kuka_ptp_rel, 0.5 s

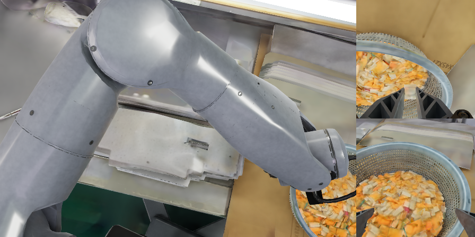R joints 5 49 -33 -119 51 6 34, 251 -401 155, 75 31 -58, 37 -93 -1, 82. L joints -17 -99 28 -93 41 -29 -31, 334 -218 148, 21 -34 -92, 87 48 3, 11. Camera 101 7 824, 32 14 -94, 40 -92 0

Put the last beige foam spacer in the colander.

L: PTP_REL {A1 7.66, A2 -3.68, A3 -3.07, A4 7.83, A5 6.25, A6 -3.85, A7 -0.84}
L: GRIP(0.0)
